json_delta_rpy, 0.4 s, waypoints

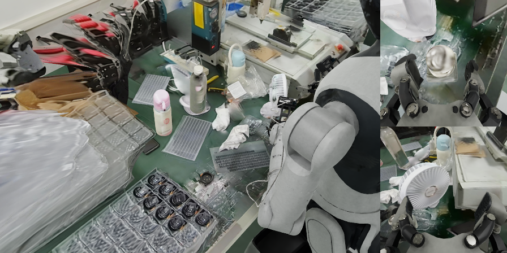R 359 -244 195, 96 15 -25, 15 -99 1, 120. L 314 -118 52, 49 -65 -57, -80 -61 0, 83. Camera -245 772 1075, 55 -41 -72, -60 -80 0

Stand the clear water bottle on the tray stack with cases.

{"left": {"position": {"x": -11.2, "y": 33.4, "z": 25.3}, "rotation": {"roll": -0.3, "pitch": -0.5, "yaw": 1.7}, "grip": 0.70}}
